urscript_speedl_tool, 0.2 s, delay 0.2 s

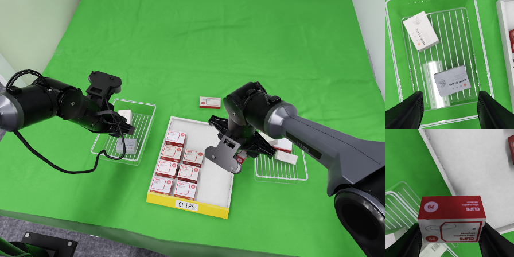R 116 586 298, 10 99 9, -81 3 58, 51. L -200 561 348, 14 94 32, 93 -1 -37, 48. Camera 689, 0 85 52, 100 0 0

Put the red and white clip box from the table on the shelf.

speedl(in_tool([0.003, 0.104, 0.023, -0.13, -0.22, -0.34]), a=5) # right
rq_move(152) # right
speedl(in_tool([0.000, 0.000, 0.000, 0.00, 0.00, 0.00]), a=5) # left
rq_move(129) # left
